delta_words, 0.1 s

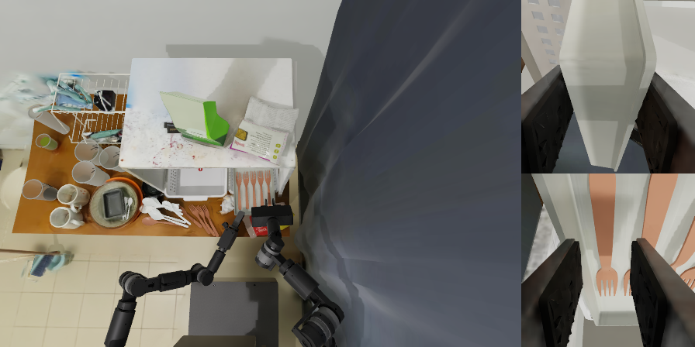R 39 1255 192, -4 82 57, -100 -1 -5, 22. L -83 1299 146, 47 -1 89, 0 -100 -1, 29. Camera 1458, 0 97 25, 100 0 0

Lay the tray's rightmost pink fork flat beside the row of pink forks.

R left 1 down 1 away 1 tipaway 0 L near 4 tipaway 0 close 29
